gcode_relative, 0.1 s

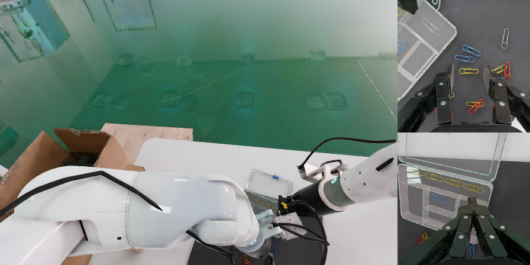R 485 -94 36, 9 30 -95, -4 -95 -31, 0. L 374 -54 43, 13 -26 -96, -87 -49 1, 41. Camera 225 20 713, 60 25 -76, 26 -96 -12

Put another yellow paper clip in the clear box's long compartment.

T2 G91 G1 X1.1 Y0.2 Z0.3 A0.0 B-0.1 C-0.1 S40.9
